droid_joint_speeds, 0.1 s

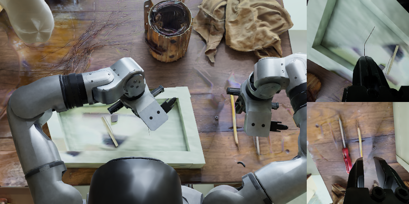R joints -111 -80 109 17 1 -75 63, 235 -226 135, -7 0 -100, 6 100 0, 18. L joints -101 43 -82 -8 -24 20 -79, 230 10 112, -17 -13 -98, -61 79 0, 0. Camera -3 -7 857, 33 -2 -94, 1 -100 2

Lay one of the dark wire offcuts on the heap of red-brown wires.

[0.00, 0.00, 0.00, 0.00, 0.00, 0.00, 0.00, 0.78, 0.07, 0.48, -0.01, 0.07, 0.03, 0.21, 0.23, 1.00]
